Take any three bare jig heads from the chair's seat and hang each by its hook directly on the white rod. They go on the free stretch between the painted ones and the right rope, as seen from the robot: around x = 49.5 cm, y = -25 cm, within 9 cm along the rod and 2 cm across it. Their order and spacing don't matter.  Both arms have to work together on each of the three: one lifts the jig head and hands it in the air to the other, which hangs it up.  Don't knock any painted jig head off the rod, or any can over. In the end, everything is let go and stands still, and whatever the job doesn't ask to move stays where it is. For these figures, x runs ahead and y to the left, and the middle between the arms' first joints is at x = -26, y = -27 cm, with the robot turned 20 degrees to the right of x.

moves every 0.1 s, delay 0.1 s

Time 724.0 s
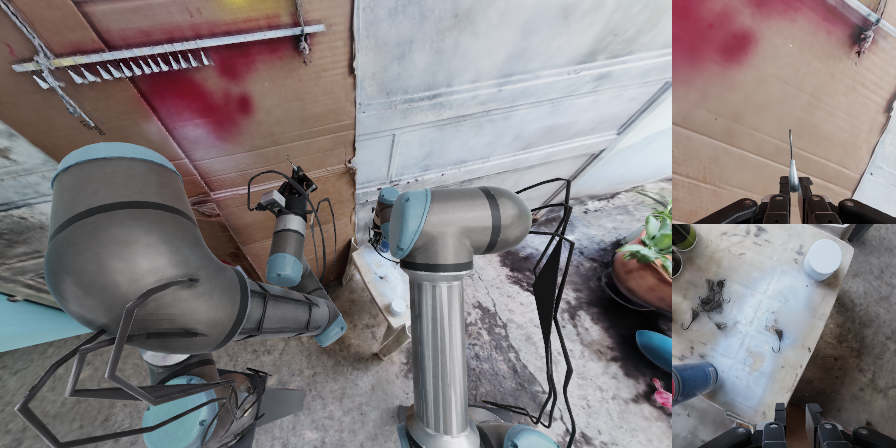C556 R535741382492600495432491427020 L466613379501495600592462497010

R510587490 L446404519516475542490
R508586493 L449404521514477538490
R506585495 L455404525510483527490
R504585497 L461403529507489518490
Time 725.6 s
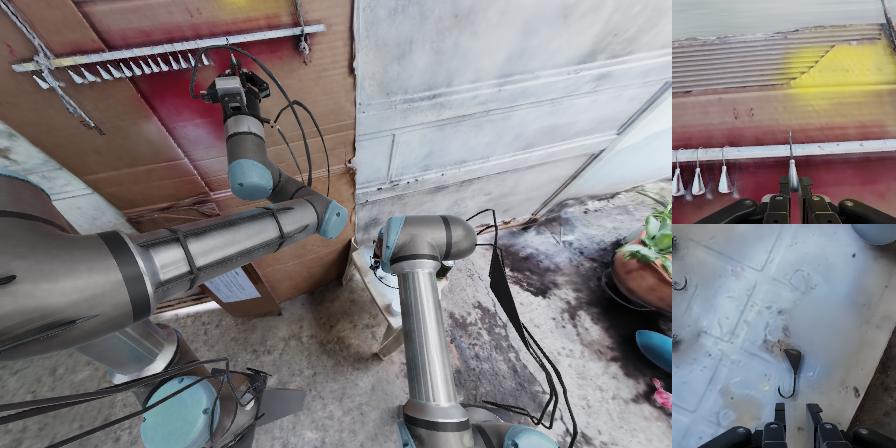C556 R539794378491599493433489427020 L442556401481471594597507522010

R500497500
R500497500
R500497500
R500497501
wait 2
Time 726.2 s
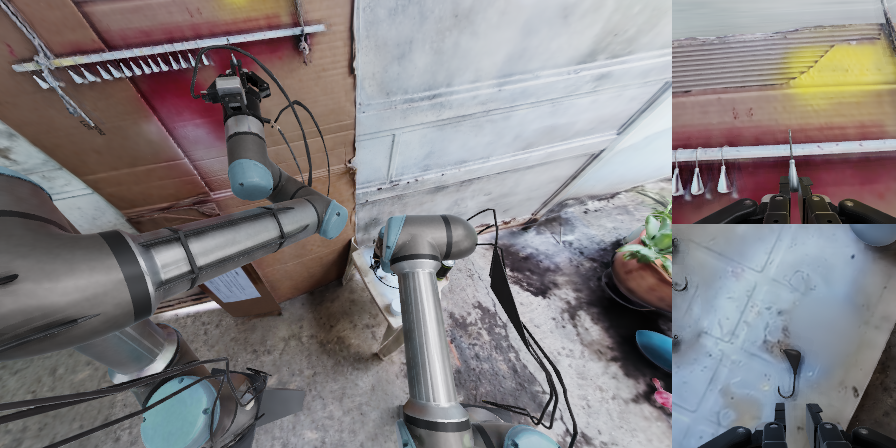C556 R539794378491599493433489427020 L442556401481471594597507522010

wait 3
R502504497 L498498506
R505508494500499501500 L497496512
R507511491 L496494518499500500490
R509514488501499502500 L495493522
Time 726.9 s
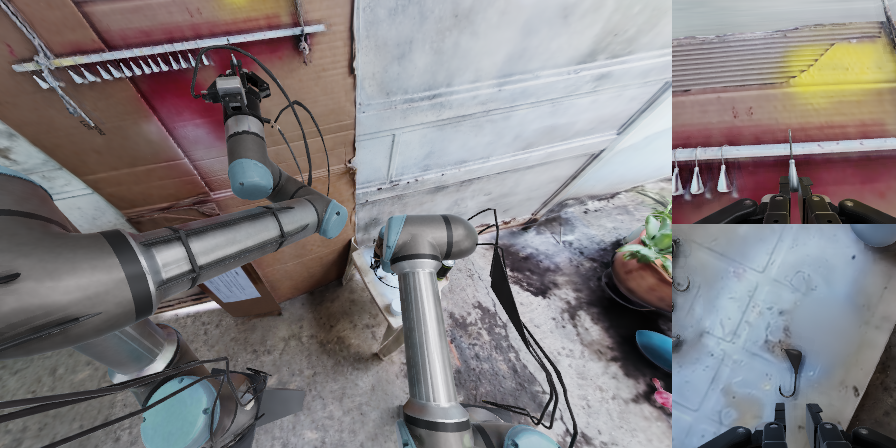C556 R539794378490599494433489427020 L442556401481472594597507522010

R510515486 L495493523499499499490
R511516486 L495493523
R510515486501499502500 L495496520
R509515487 L496499517
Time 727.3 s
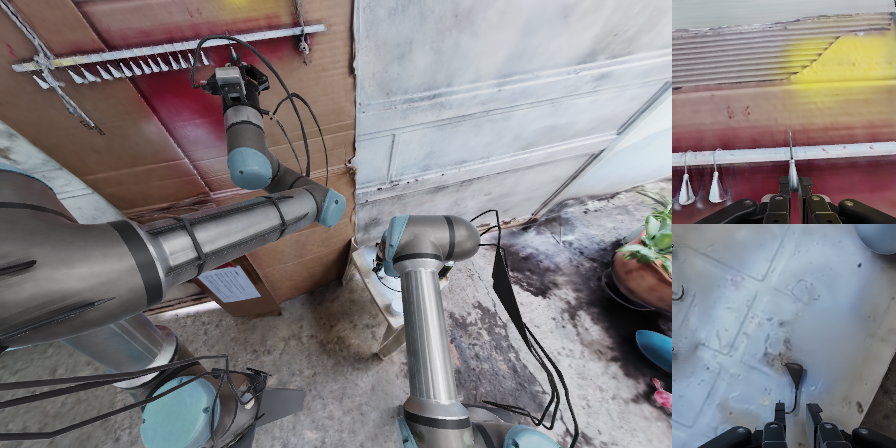C556 R542797376489599494433489426020 L441554407481472594597507522010

R507515489 L497503513
R504514491 L498506509
R502513493 L498509507
R501513495 L499511505
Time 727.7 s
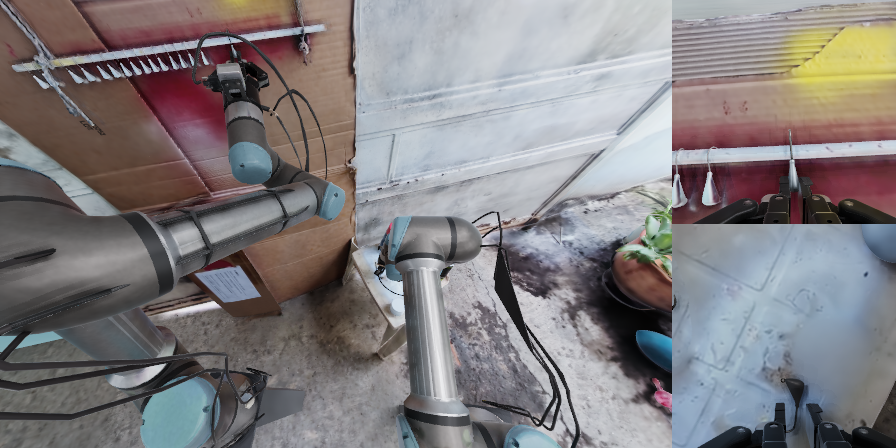C556 R543800374488599495434488426020 L440555410480473594597507523010

R500510496 L499508503
R500507498 L499506502
R500505499 L500504501
R500503499 L500502501
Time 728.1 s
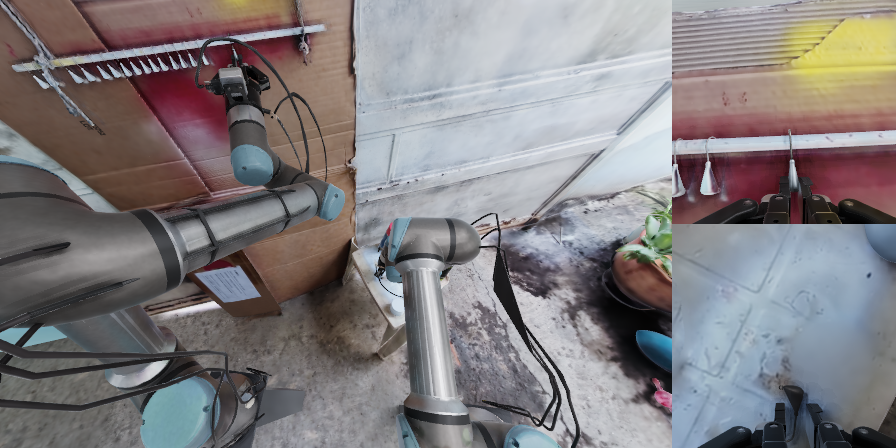C556 R543802373488599495434488426020 L440557411480473594597507523010

R500503499
R500502499
hold
hold
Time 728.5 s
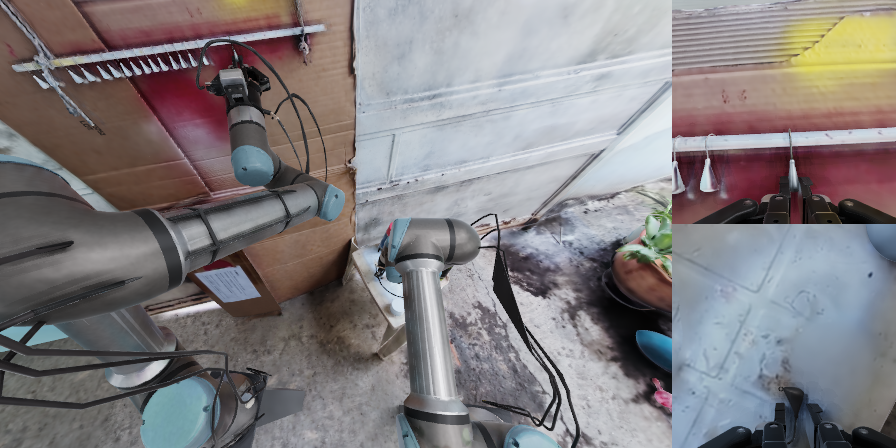C556 R543802372488599495434488426020 L440557411480473594597507522010

hold
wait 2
R499503500 L500500500500500500514
R499506500500499499500 L500500500500500500510
R499507500 L500500500499500500510
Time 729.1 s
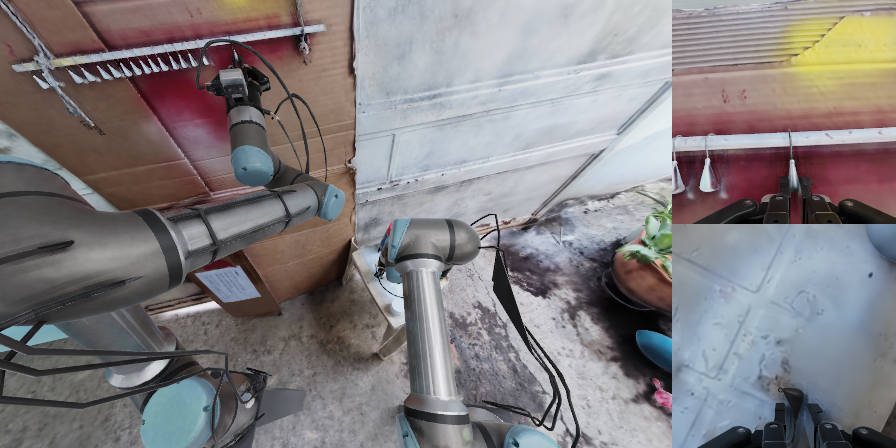C556 R543803372488599495434488426020 L440557411480473594597506522010

R499507500 L500500500499500500510
R498506499 L500500498
R499504499 L500500496
R499503500500500500480 L501502491
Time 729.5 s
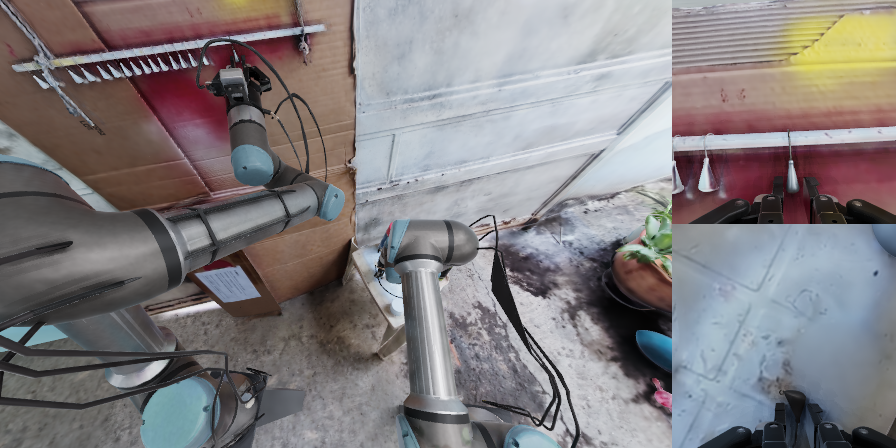C556 R543804372489599495434488425020 L440558411480473594597507522020

R499502500500500500480 L503503486
R499501499499500500480 L505506476
L507509468
R499501498499500500486 L510513459
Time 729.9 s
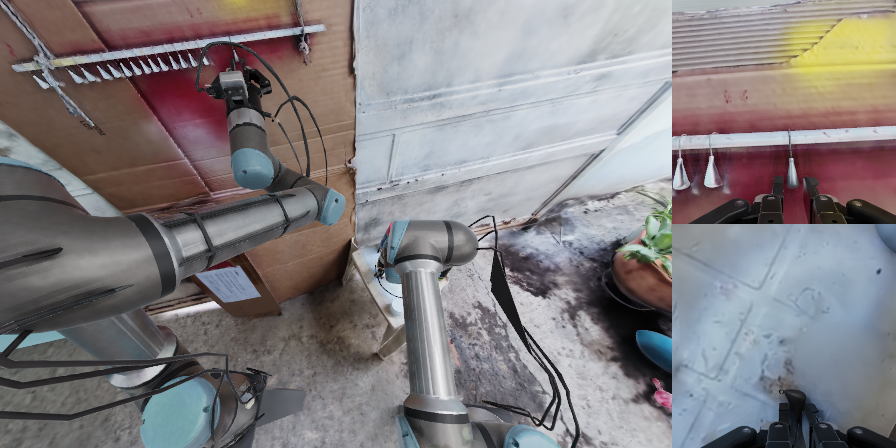C556 R543805373489599495435489425013 L440558408480474594597507522020

R499501498499500500489 L512516453
R499499498499500500489 L519531452498504493500
R499499498499500500489 L526545452495509485500
R500496498 L534563456491514475500
